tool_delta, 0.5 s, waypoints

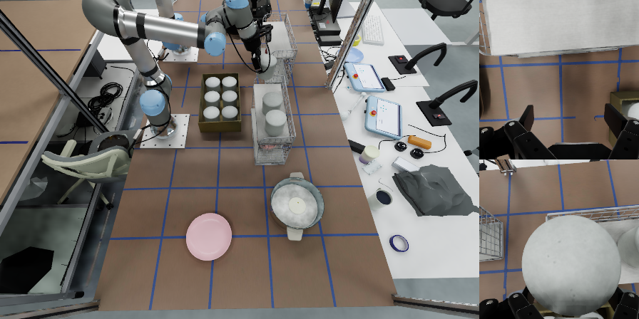R 99 681 901, 37 93 -1, -5 1 -100, 82. L 80 656 1368, 4 100 0, -2 0 -100, 87. Camera 1008, -1 87 49, 100 1 0

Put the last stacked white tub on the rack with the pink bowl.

R527551503498501502460 L500500500
